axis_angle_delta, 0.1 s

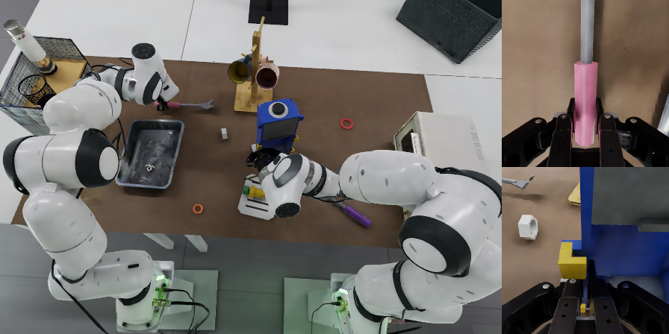R 475 0 81, 82 26 -51, 30 -95 0, 7. L 675 392 42, 15 7 -99, -98 -9 -16, 23. Camera -40 12 1045, 41 1 -91, 6 -100 1

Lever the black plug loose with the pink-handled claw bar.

right position: 0.0 0.0 0.0; rotation: -0.16 0.96 0.24 0.1; gripper: 0.0
left position: -0.7 1.4 -0.8; rotation: -0.53 -0.84 0.13 1.3; gripper: 0.0
